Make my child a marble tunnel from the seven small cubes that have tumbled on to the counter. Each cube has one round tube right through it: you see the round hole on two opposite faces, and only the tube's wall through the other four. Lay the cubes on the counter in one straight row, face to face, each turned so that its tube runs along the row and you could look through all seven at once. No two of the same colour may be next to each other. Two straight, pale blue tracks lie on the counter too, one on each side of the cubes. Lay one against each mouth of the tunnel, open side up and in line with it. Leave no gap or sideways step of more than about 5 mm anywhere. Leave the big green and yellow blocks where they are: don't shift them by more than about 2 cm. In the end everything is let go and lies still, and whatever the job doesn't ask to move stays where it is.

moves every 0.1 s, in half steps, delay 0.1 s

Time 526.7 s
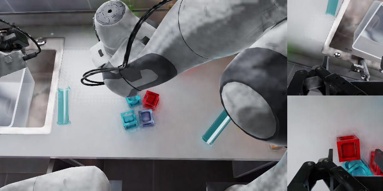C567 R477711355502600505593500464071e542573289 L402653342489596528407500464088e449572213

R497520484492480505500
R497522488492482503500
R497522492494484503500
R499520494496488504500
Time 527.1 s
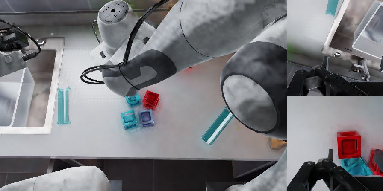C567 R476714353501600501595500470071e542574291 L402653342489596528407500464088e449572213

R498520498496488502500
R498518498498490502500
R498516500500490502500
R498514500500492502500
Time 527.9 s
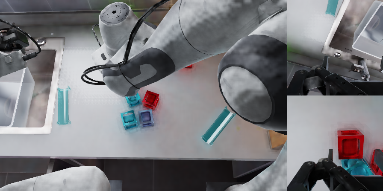C567 R476716352501600499596499471071e542575293 L402653342489596528407500464088e449572213

R500506504502492502500
R500506504502492502500
R500506504502492502500
R502506502502494502500
R504504502
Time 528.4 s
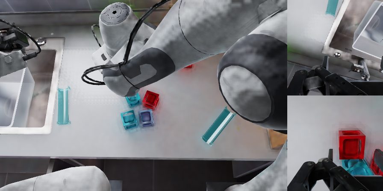C567 R475717353500600499596500474071e542576294 L402653342489596528407500464088e449572213

R504502500
R504500498
R504500496
R504500496
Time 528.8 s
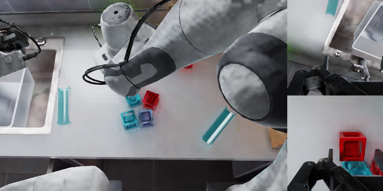C567 R475717353499600500597501474071e542576294 L402653342489596528407500464088e449572213

R504500496
R504498498
R502498498
hold
hold
R502496500
R502496500
R502496500
R502496500
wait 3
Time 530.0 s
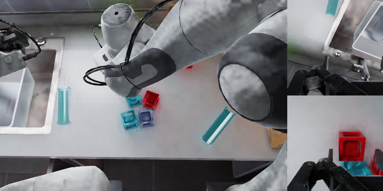C567 R476717353499600500597501475071e542576294 L402653342489596528407500464088e449572213

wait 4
R498500506
R495500512
R495510512
R495520512
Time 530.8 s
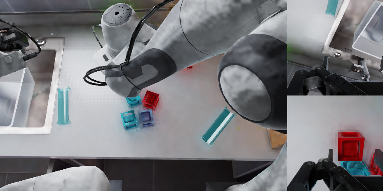C567 R476717353500600500597500475071e542576294 L402653342489596528407500464088e449572213

R493532509
R487542507
R486548505
R484548503
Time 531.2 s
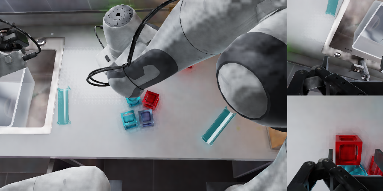C567 R478720354500600501597500475071e542576295 L402653342489596528407500464088e449572213

R484536505
R483526507
R481516508
R481512510
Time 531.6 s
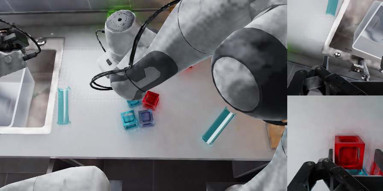C567 R478723353500600500597500475071e541578297 L402653342489596528407500464088e449572213

R481512510
R485512509
R489512507498500500460
R494508503498500500460
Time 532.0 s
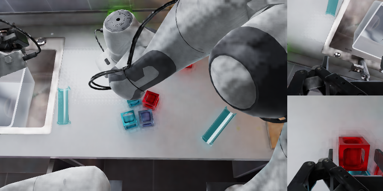C567 R476724354500600500597501475067e540579298 L402653342489596528407500464088e449572213

R498504502500500500460
R502500500500500500460
R504496498500500498460
R504496496500500498460
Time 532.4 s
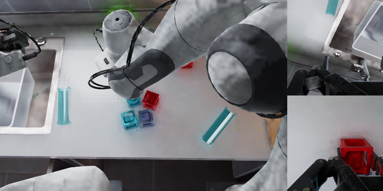C567 R475725355499600500597501475045e540580299 L402653342489596528407500464088e449572213

R504496496500500498460
R504496496500500498460
R504496498
R504496498
R504496498
R504496498
R508476501500504498490
R510454505500510500490
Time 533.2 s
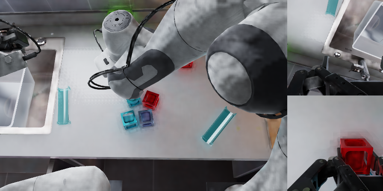C567 R475725355500600500597500474045e540580298 L402653342489596528407500464088e449572213

R515446513500524500490
R519446518500538502490
R524460522500548502490
R528474524498554504490
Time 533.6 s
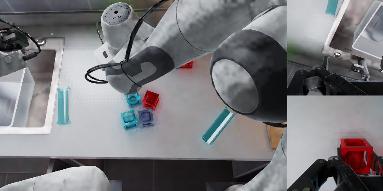C567 R477718357501600501592499461045e541577296 L402653342489596528407500464088e449572213

R530488525498556504490
R528494526498558504490
R526496526498558504490
R522496528498558504490
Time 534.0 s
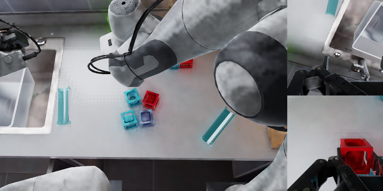C567 R483717362501600501577500436045e542576294 L402653342489596528407500464088e449572213

R520494528498556504490
R518494528498556504490
R518494526498556504490
R518496526498558504490
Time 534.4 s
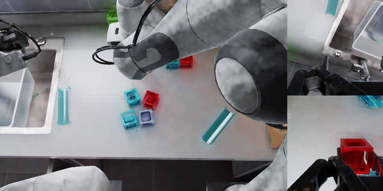C567 R487716366501600501556500417045e542576295 L402653342489596528407500464088e449572213

R518496526498558502490
R520498528498558502490
R520500528498556504490
R522504528498556504490
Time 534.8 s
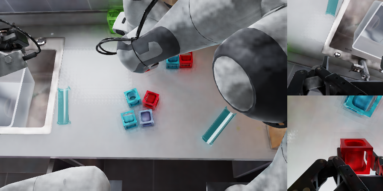C567 R491716371501600501530501405045e542576295 L402653342489596528407500464088e449572213

R526514526498554504490
R528520524498550504490
R517522517498536504490
R509528513498524504490
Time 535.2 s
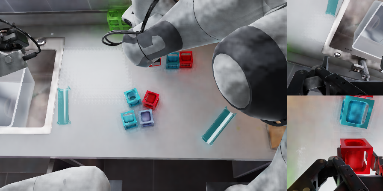C567 R497716374502600501506501400045e542577296 L402653342489596528407500464088e449572213

R503532510498516504490
R501534508498512506490
R501532510499508506490
R501532510499508506490
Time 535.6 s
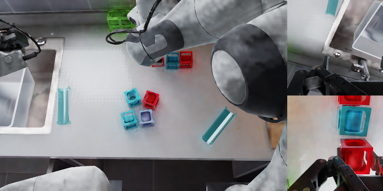C567 R499719374503600500500500400045e542578297 L402653342489596528407500464088e449572213

R497526510499506506490
R493520509501504506490
R489516509501502506490
R489514509501502506490
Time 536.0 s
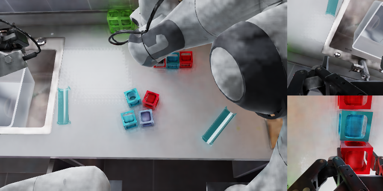C567 R500720375503600500499500400045e542578298 L402653342489596528407500464088e449572213

R489514507501502506490
R489514507499502506490
R492512505
R498512504
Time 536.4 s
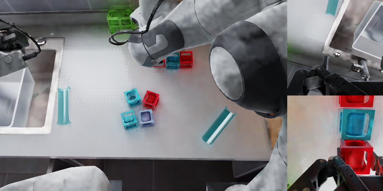C567 R499721375501600500497500400045e542579298 L402653342489596528407500464088e449572213

R504508504
R510506503
R514504503
R512502503
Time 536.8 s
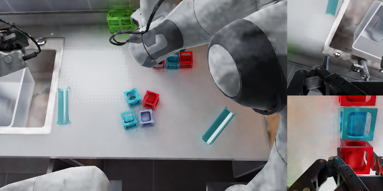C567 R500723375500600500496500400045e542580299 L402653342489596528407500464088e449572213

R508500501
R506498501
R506498501
R506498501
R506498501
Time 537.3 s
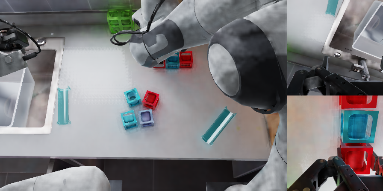C567 R500723375500600500496500400045e542580300 L402653342489596528407500464088e449572213

R504498500
R504498498
hold
R498498496
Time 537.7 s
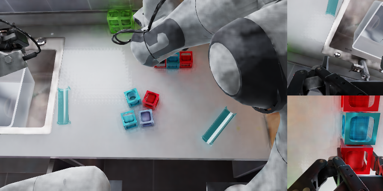C567 R501723376500600500498500400045e542580300 L402653342489596528407500464088e449572213

R496498496
R496498496
R498498496
hold
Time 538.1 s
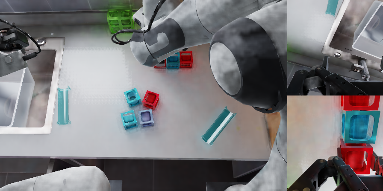C567 R501723376500600500498500400045e543580300 L402653342489596528407500464088e449572213

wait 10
R502498498
R504500498
R504500498
R504502498
R504502498
R504502498
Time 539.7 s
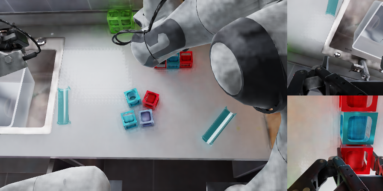C567 R501723375500600499498499400045e543580300 L402653342489596528407500464088e449572213

hold
hold
hold
hold
R502500502502500500526
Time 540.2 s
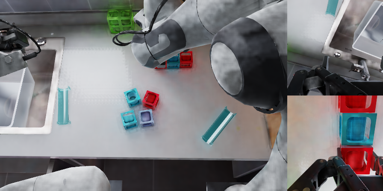C567 R501724375500600499498499400045e543580300 L402653342489596528407500464088e449572213

R502500502502500500526
R502500500500500500526
R502500500500500500518
R502500500500500500509
